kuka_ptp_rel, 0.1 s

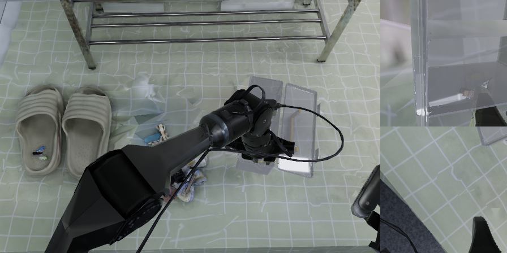R joints -3 41 -35 11 66 -61, 153 -271 161, 39 12 -91, 78 -57 26, 31. L joints -50 129 -106 -12 57 -35, 291 -117 44, -2 -29 -96, -21 -94 28, 21. Camera 9 49 761, 45 0 -89, -1 -100 0

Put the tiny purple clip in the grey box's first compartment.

R: GRIP(30.4)
L: PTP_REL {A1 0.30, A2 -1.50, A3 -0.30, A4 0.11, A5 1.50, A6 -0.04}
L: GRIP(20.3)
